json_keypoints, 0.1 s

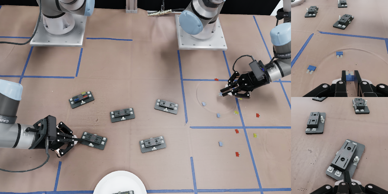R 616 -187 20, -15 72 -68, 98 20 0, 0. L 406 408 44, 15 -80 -58, -98 -18 -1, 16. Camera 871 14 798, -50 6 -86, 2 100 6
{"right": {"points": [634.6, -273.6, 101.3, 606.4, -189.1, 20.3, 626.0, -185.0, 20.2]}, "left": {"points": [388.6, 504.2, 113.5, 388.6, 404.8, 43.9, 424.2, 411.2, 44.1]}}

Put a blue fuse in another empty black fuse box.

{"right": {"points": [634.6, -273.6, 101.3, 606.2, -189.1, 20.3, 626.2, -185.0, 20.2]}, "left": {"points": [397.0, 491.2, 138.0, 398.5, 400.4, 58.8, 418.4, 402.5, 59.3]}}
